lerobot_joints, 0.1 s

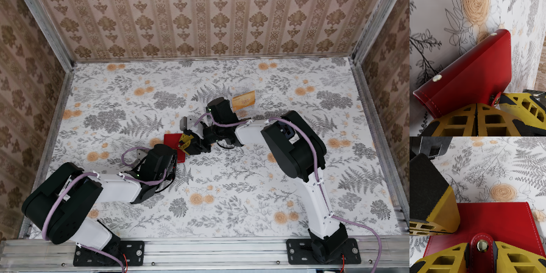R joints 36 129 76 10 -50 -30, 340 98 35, -7 89 -44, 100 4 -8, 21. L joints -38 87 23 23 -17 -105, 302 134 34, 76 -21 -62, 60 -15 79, 0. Camera -162 -1 947, 50 3 -86, 0 -100 -3
{"right_j1.pos": 36.0, "right_j2.pos": 128.7, "right_j3.pos": 76.0, "right_j4.pos": 10.1, "right_j5.pos": -50.0, "right_j6.pos": -30.2, "right_grip.pos": 23, "left_j1.pos": -37.6, "left_j2.pos": 86.6, "left_j3.pos": 23.1, "left_j4.pos": 23.5, "left_j5.pos": -17.4, "left_j6.pos": -105.0, "left_grip.pos": 0}

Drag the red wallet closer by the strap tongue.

{"right_j1.pos": 36.1, "right_j2.pos": 124.8, "right_j3.pos": 79.7, "right_j4.pos": -2.9, "right_j5.pos": -45.4, "right_j6.pos": -37.7, "right_grip.pos": 21, "left_j1.pos": -37.2, "left_j2.pos": 86.2, "left_j3.pos": 23.1, "left_j4.pos": 21.5, "left_j5.pos": -16.7, "left_j6.pos": -104.5, "left_grip.pos": 0}
